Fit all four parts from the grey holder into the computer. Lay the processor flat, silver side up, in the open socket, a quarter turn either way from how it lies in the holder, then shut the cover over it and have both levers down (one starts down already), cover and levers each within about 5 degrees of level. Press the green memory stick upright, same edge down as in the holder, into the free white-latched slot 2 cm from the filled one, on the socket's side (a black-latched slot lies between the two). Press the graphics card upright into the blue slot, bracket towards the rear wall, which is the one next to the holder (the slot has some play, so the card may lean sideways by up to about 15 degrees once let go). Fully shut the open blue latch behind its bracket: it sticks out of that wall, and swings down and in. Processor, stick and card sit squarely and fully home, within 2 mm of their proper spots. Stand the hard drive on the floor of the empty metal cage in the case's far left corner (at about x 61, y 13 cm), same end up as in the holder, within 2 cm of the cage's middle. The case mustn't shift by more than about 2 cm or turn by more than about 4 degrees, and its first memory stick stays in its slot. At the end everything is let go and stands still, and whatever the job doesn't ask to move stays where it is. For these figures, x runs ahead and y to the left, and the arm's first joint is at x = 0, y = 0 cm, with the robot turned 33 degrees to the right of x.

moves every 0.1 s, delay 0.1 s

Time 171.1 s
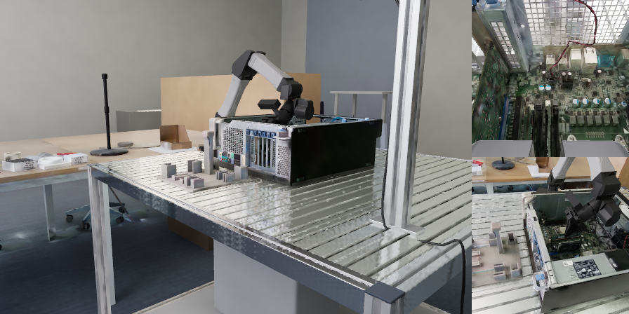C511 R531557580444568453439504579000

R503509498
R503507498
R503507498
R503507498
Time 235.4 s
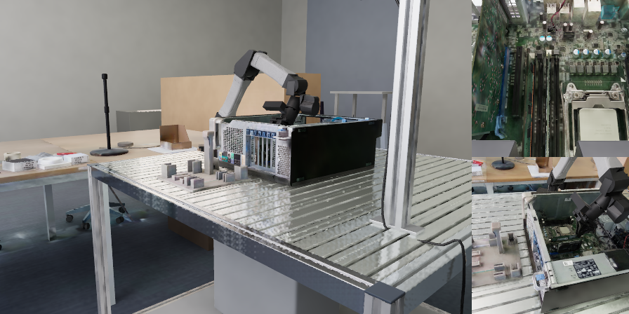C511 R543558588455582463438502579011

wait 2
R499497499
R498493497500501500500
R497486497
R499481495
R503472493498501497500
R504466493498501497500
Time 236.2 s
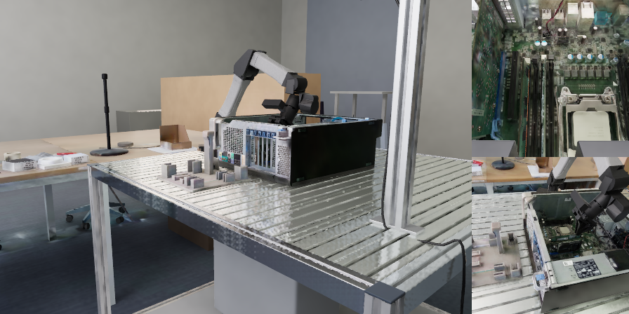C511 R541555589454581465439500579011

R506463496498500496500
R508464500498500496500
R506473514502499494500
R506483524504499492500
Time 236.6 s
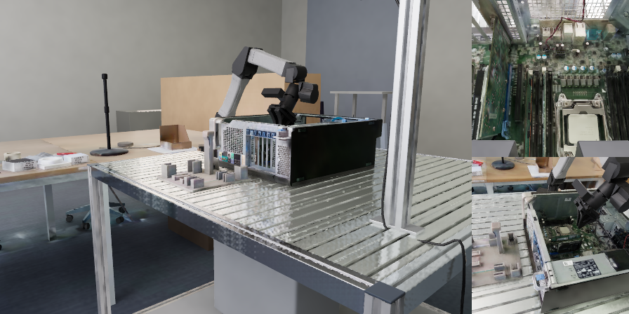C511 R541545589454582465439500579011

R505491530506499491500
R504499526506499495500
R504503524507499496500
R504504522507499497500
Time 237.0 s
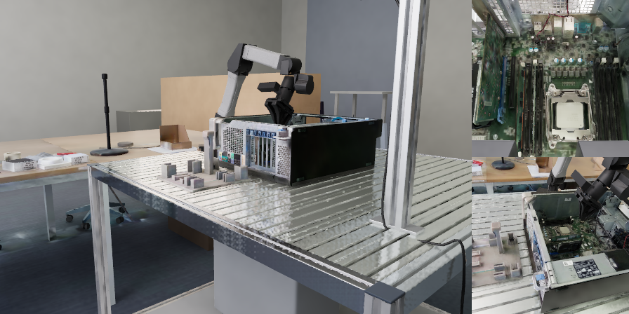C511 R541540595461586467439503579011

R503502523506499496500
R504500521505499496500
R504501518504500497500
R504502515504500497500
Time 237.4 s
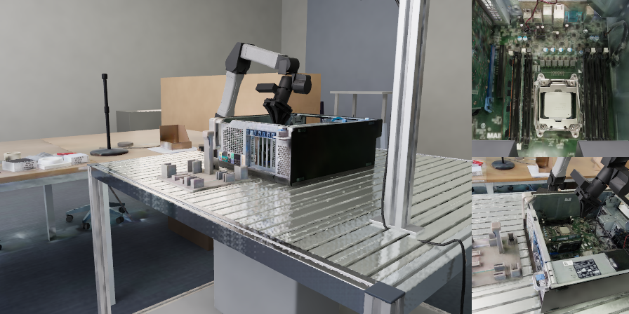C511 R540540601464588470438501578011

R503503515504500498500
R503502515504500498500
R503501515503500498500
R503501512503500498500
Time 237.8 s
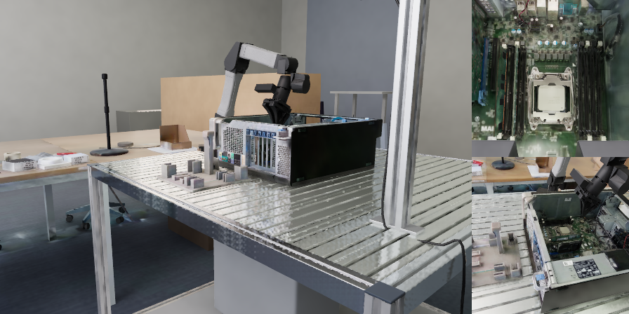C511 R540540604466590472438500578011

R503502508
R503502506
R503503506
R503503505
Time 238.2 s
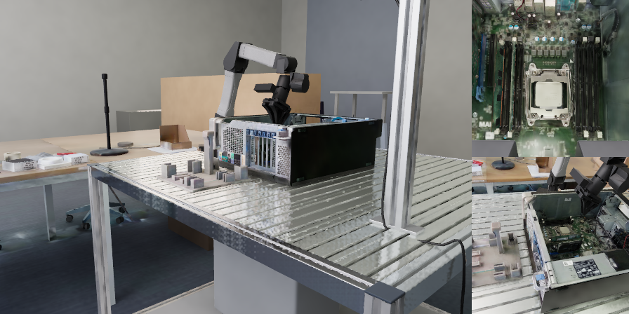C511 R541540605467590473438501578011

R503503505
R502503504
R501502503
R500502502
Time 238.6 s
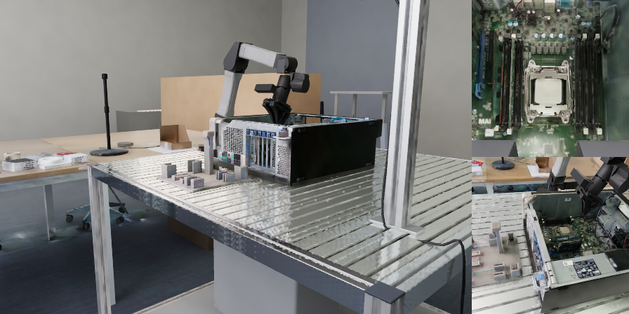C511 R541540606468591474438500578011

R500502501
hold
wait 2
R495503486498501503506
R490504471496501505506
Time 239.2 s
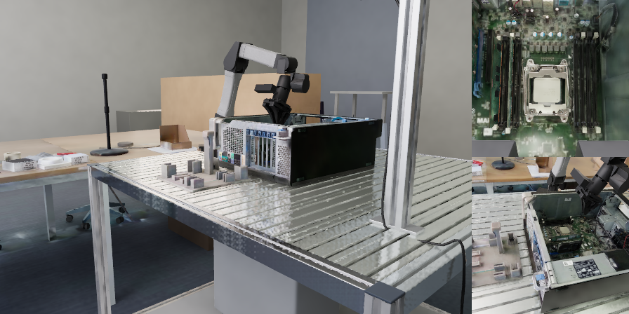C511 R541540606467591474438500578013

R490504472496501505500
R488503462494500506500
R489501454492499505500
R491500458493499504500
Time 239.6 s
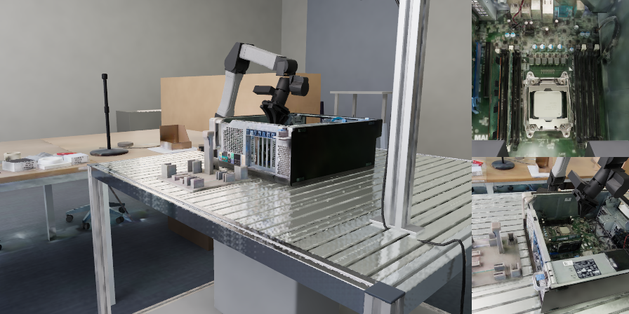C511 R538542601463589474439499580018

R488500457493499506500
R488500454492499507500
R490500459492499506500
R488506464494499506500
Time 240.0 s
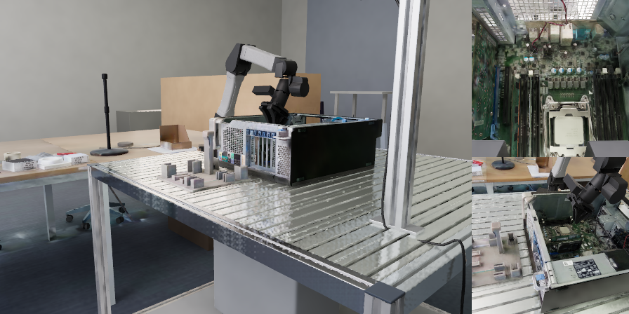C511 R535543590460586469440501580018

R489510467495499506500
R492515473496499505500
R493517480497499504500
R494517486498499503500
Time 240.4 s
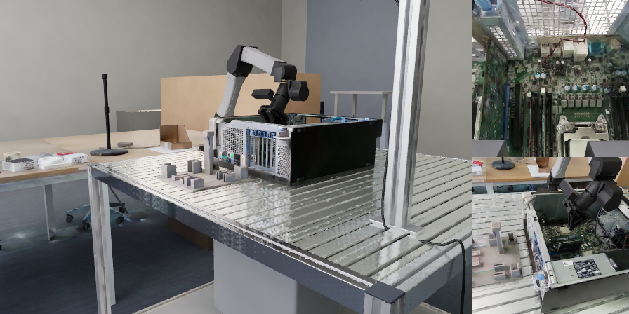C511 R534547583458584465440503580018

R491519491500499504500
R489518493501500505500
R490516494501500505500
R491515493500500504500
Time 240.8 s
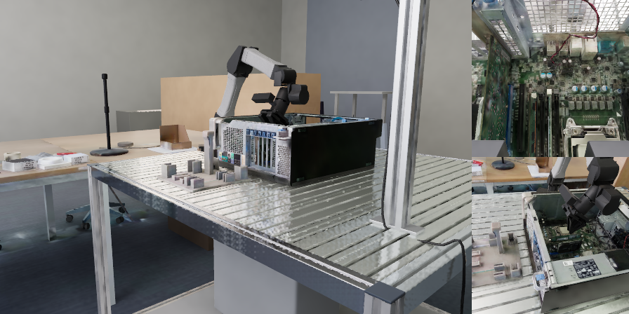C511 R534551582458584464439504579018

R492512493500500504500
R491512494500500504500
R492513494500500504500
R492515494500500504500
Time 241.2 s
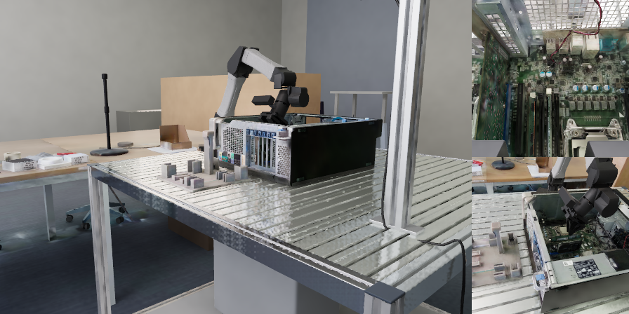C511 R534553581458583464439504579018

R492515494500500504500
R492512494500500504500
R492509494501500504500
R492507494500500504500
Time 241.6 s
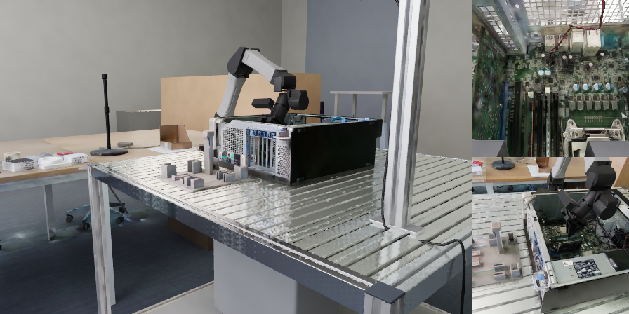C511 R534555582458583464439504579018

R492507493500500503500
R493506493500500503500
R492506494500500503500
R493505495500500503500
R496503497
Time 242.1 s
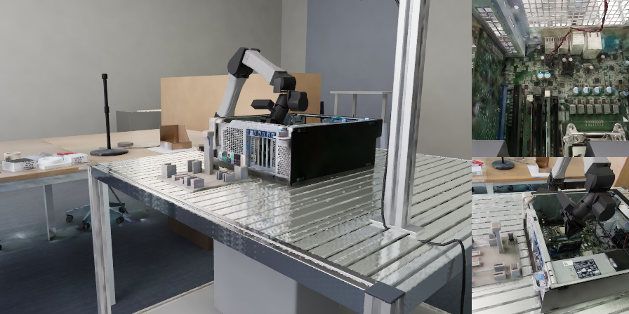C511 R533556581457583464439503580018

R498502498
hold
hold
hold
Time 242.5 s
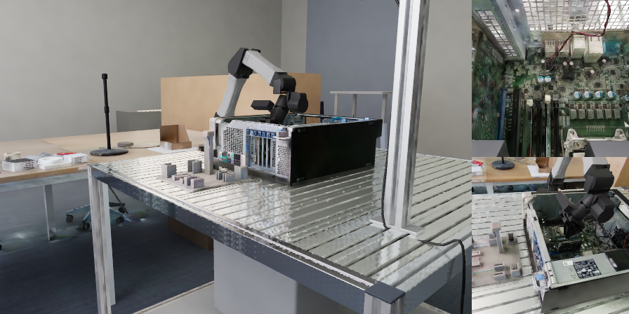C511 R532557580456582464439502579018

hold
R500500500500500500482
R500500500500500500482
hold
hold
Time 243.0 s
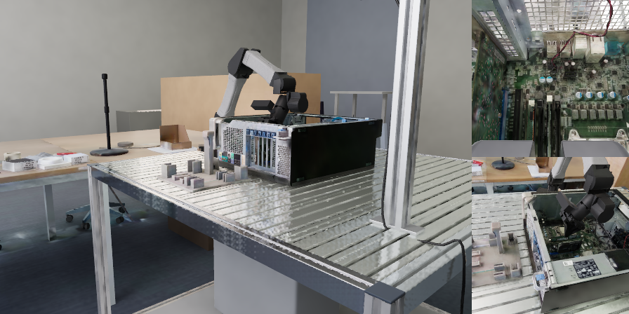C511 R532557579456582463439503579000

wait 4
R501500500
hold
R502501499
R502501498
R502501498
R502501498
R502501498
R502501498
R502501498
R502501499
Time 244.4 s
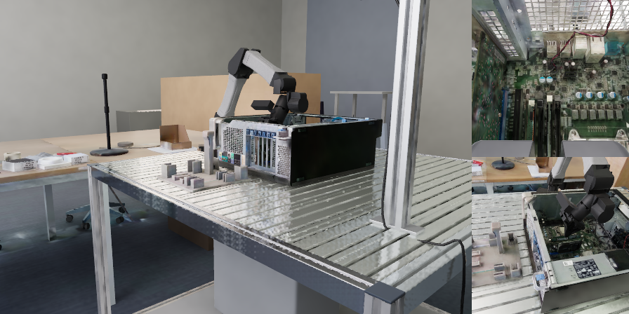C511 R532557579456582464439502579000

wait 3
R502501499
R503501500
R504501501
R504501501
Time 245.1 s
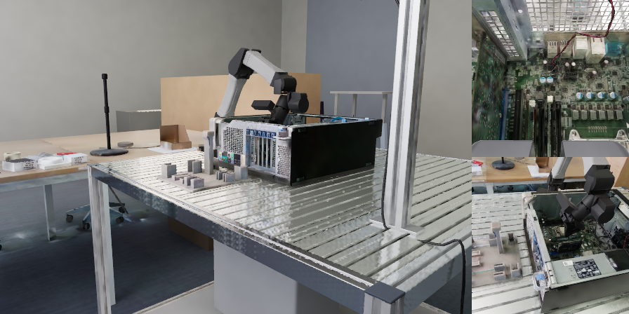C511 R532557579455582464439502579000

R503501500
R502501500
R502501500
R502500500
R502501500
R502501500
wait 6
R502500501500499499515
R502500500500499499515
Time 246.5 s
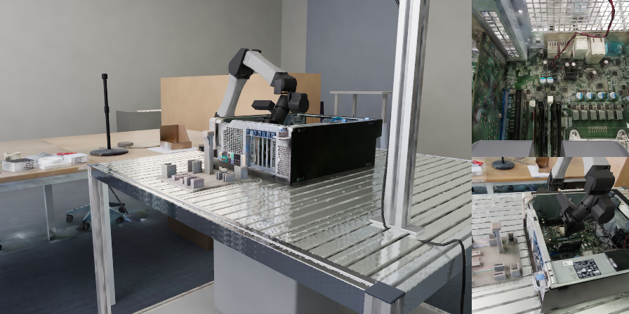C511 R532557579455582464439502579001

R501500501500499499512
R501496501
R501494501
R500494502
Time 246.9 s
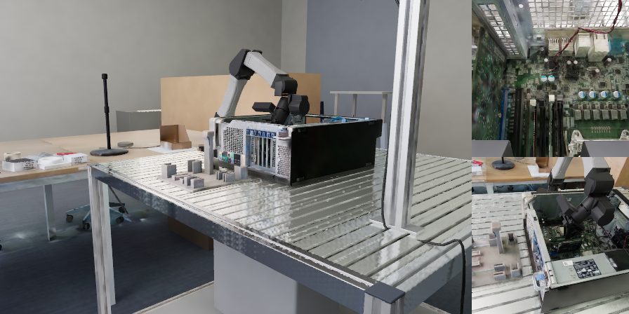C511 R532559579455582464439501579015

R500495502
R501494501
R501493500
R501492499
R501493499
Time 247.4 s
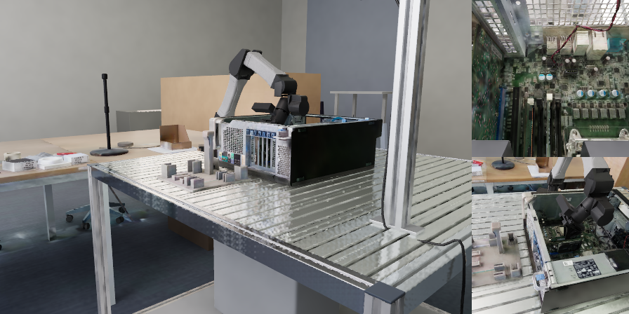C511 R532559579455582465439501579015

R500496500
hold
hold
hold
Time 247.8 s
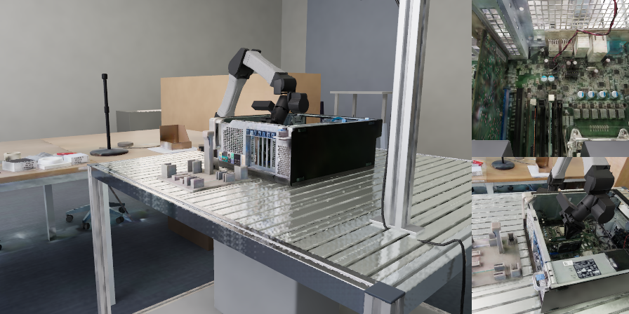C511 R532557579456582464439502579015

R498496500
R497491499500501500500
R497484499
R498478498
R501468494
R504461492497501497500
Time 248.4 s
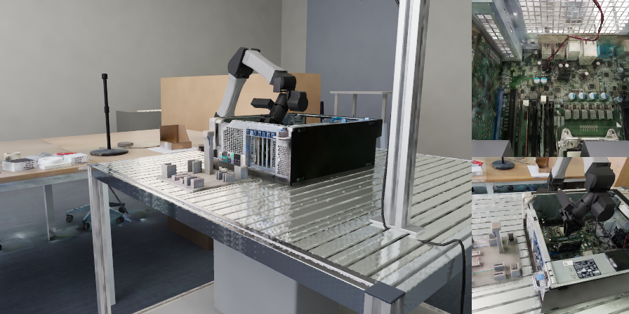C511 R531554581454582466439499579015

R507457494496501497500
R510456496496500497500
R514456500497501497500
R519456504496501497500
